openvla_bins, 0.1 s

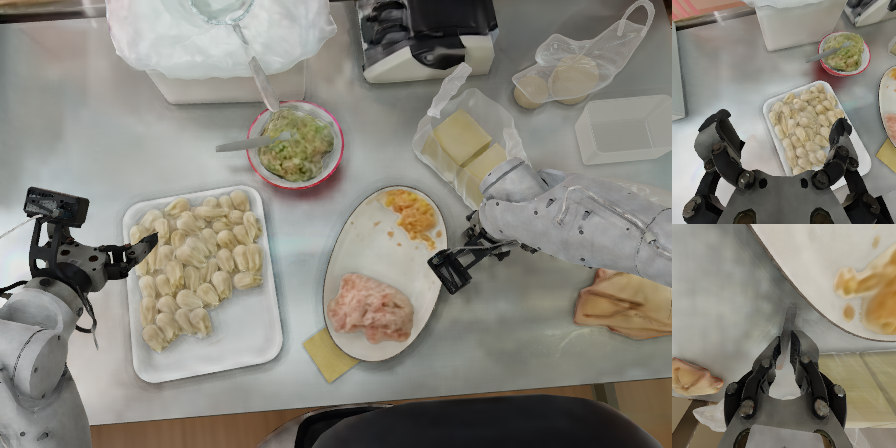R 254 37 1028, -1 30 95, -57 -78 24, 13. L -324 4 841, 17 -60 78, 98 19 -7, 120. Camera 1005, 0 -30 -95

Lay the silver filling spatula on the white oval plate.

127 127 120 128 128 129 0 128 128 128 128 128 128 255
